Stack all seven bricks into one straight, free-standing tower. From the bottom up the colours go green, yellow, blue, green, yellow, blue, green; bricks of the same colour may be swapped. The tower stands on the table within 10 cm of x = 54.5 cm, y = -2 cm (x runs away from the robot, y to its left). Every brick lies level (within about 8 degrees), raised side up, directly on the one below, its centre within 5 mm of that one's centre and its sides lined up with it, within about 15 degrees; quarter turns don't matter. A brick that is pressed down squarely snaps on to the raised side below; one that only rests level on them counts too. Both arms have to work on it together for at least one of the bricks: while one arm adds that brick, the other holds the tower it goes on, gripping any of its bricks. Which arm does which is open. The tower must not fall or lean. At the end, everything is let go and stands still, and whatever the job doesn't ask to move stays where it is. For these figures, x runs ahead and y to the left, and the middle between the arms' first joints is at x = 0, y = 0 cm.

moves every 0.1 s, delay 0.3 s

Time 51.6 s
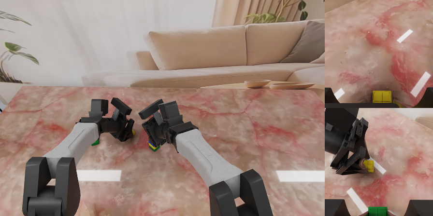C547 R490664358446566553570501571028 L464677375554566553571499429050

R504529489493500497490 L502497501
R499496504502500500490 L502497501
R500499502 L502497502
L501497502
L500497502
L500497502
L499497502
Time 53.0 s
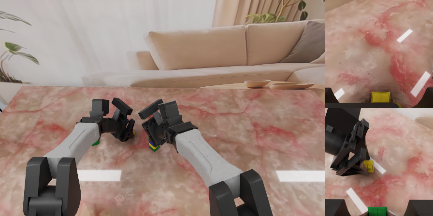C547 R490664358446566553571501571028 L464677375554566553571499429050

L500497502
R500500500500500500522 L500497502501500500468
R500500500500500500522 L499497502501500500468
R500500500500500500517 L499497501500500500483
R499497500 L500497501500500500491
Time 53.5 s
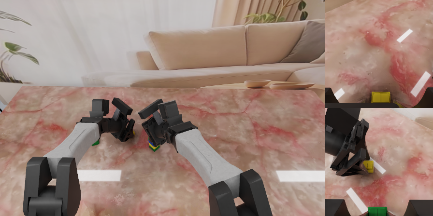C547 R490664359446566553571501571028 L464677375554566553571499429050

R499493501 L500498501501500500491
R499493501 L500499501500500500491
R508476496503499502506 L499473502503500500490
R518460491505498502506 L498447505507500500490
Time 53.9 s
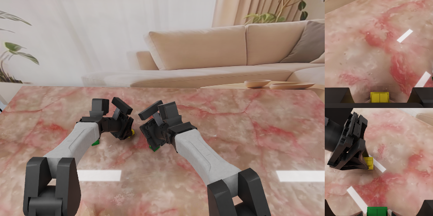C547 R490666358447567552571501571050 L464676375554566553571499429027

R530451481505502502500 L500439494506501500490
R540441474506507503500 L501435482505501500490
R555447470507517503500 L513428469505503500490
R566461466507525503500 L524427459505504500490
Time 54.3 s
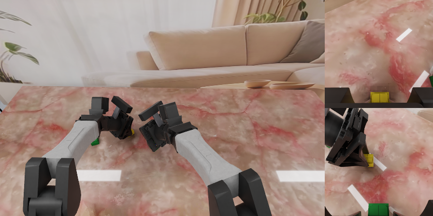C547 R491666356448569550570502571056 L464674374554567551571497429027

R574479461504531503500 L537435452504506499490
R578491458501535502500 L543443449503507499490
R579495458501537502500 L541454452501505499490
R578494458502538502500 L538461457500503499490
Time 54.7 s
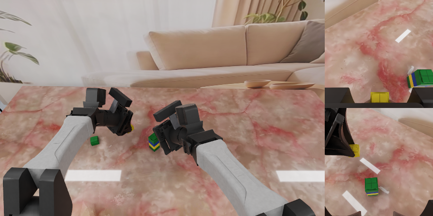C547 R506653346455564562580498560056 L469655366555566552569500427027

R578494457503538502500 L528490479499498500490
R578495456503538502500 L520517497497493500490
R577498456503538502500 L508529503496491501490
R577500455502538502500 L499533500494491501490
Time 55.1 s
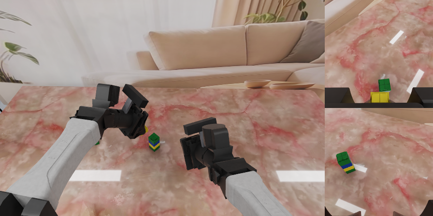C547 R530654332479566572596499529056 L484642353560564548562501422027

R574503455502537501500 L495529497494493501490
R571505457502536501500 L496521495495495501490
R556517472502530501500 L497514495496497501490
R543529485500525501500 L498512495496499500490
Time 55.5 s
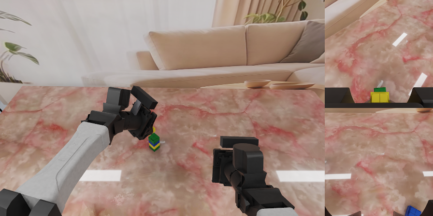C547 R554654319508565575600498491056 L489645354557563553567502425027

R521533494500517501500 L499511495497499500490
R507534494498512502500 L499511495497499500490
R502522492499507502500 L499511495497499500490
R501511493500505501500 L499512494497500500490
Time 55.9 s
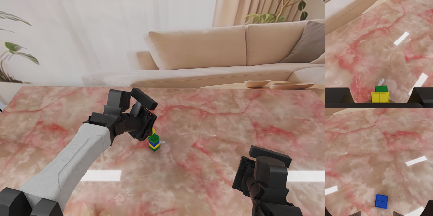C547 R570657313529563572593498464056 L488646355555564553569502427027

R500504495 L499512494497500500490
R499504495 L499512494496500500490
R498504495 L499511494496500500490
R498503495 L499511494497500500490
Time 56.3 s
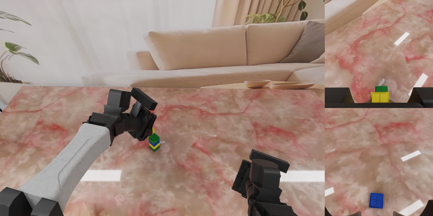C547 R573665313535565567589498455056 L488646355555564554569502427027

R498503495 L499511495497500500490
R498503495 L499511494497500500490
R498503495 L499511494497500500490
R498503495 L499511494497500500490
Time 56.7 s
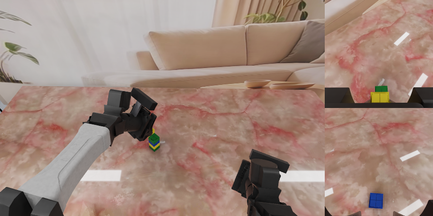C547 R573665313536565567589497454056 L488646355555564554569502427027

R498503495 L499511494497500500490
R499500497 L499511494497500500490
R500497499 L499508495
R500495501 L500504497
R500495500
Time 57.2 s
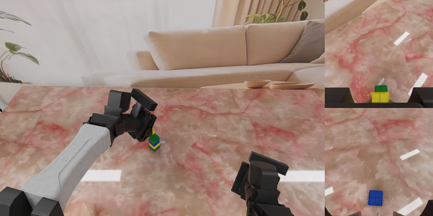C547 R573667312536566566589498454056 L488648354555565553569501427027

R500495500
R500495500
R500495500
R500495500
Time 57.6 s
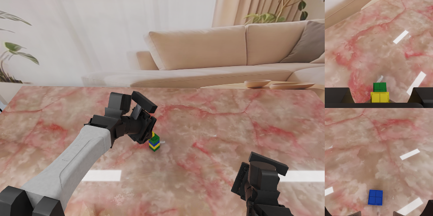C547 R573667312536566566589498454056 L488649353555566552569500428027

R500496500
R500498500
L500498500
L500498500
hold
R503495514503502500500 L505491506501500499490
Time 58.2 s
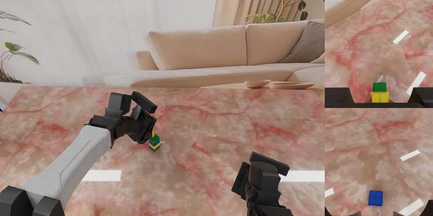C547 R573666312536565567589498454056 L488650353555566552569500428027

R506490527505504500500 L510484512502499499490
R511502532503506500500 L513483517504499499490
R516511534502508500500 L515485520506498498490
R514525518499506500500 L509507512502498500490
R510534502496504500500 L504526506498497501490
R505528497496503500494 L501529504497497502490
